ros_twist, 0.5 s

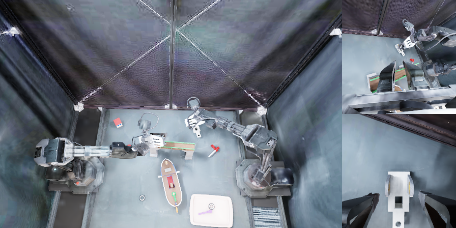R 306 -150 52, 22 5 -97, 32 -95 2, 62. L 177 36 203, 63 -57 -53, -26 -79 55, 21. Camera -222 6 1251, 44 0 -90, 2 -100 1

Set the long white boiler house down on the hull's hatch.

right_twist: {linear: {x: -0.002, y: 0.000, z: -0.001}, angular: {x: 0.00, y: -0.01, z: 0.00}}
right_gripper: {position: 0.062}
left_twist: {linear: {x: 0.000, y: 0.000, z: 0.000}, angular: {x: 0.00, y: 0.00, z: 0.00}}
left_gripper: {position: 0.022}
